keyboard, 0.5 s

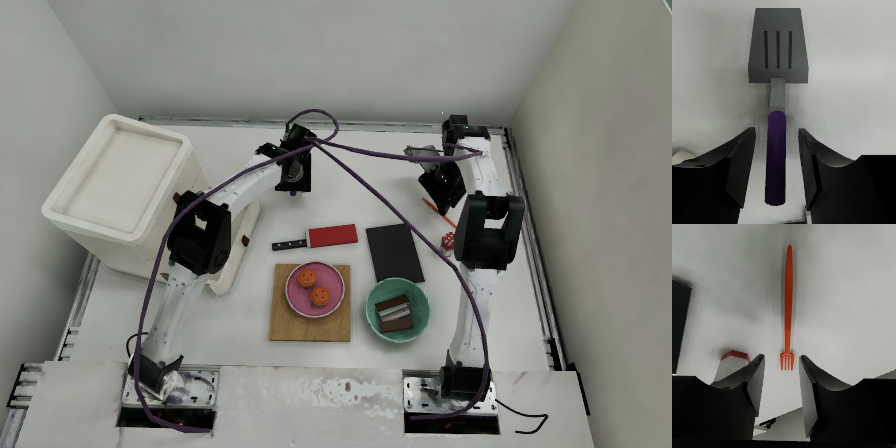R 307 898 535, -1 100 3, 78 -1 63, 31. L -97 927 609, -1 86 51, 100 1 0, 41. Camera 963, 2 88 47, 100 -2 0

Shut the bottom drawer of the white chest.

L> d1 r30 s10
